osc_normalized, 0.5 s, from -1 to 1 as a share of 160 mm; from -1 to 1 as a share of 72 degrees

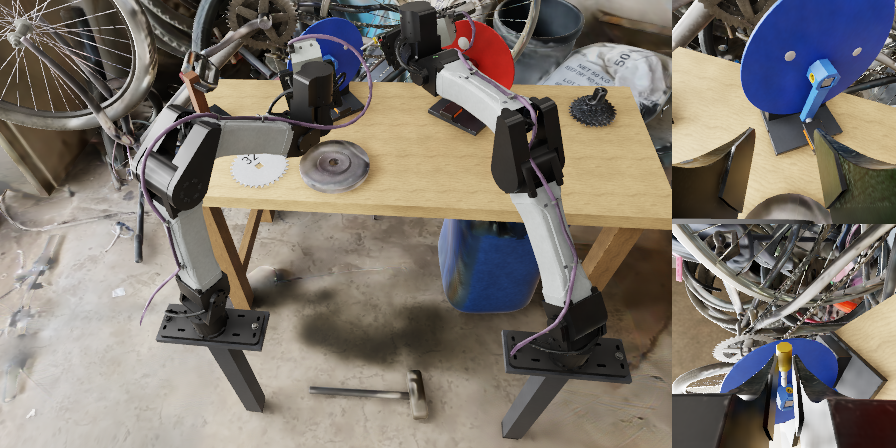R 594 36 728, 94 26 -22, -12 -36 -92, 13. L 465 180 686, 96 25 -11, 26 -96 11, 57. Camera -410 -17 1332, 61 12 -78, 12 -99 -6

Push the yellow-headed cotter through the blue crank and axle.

[0.077, 0.123, -0.307, 0.163, -0.009, 0.082, 1.00, 0.000, 0.000, 0.000, 0.000, 0.000, 0.000, -0.34]
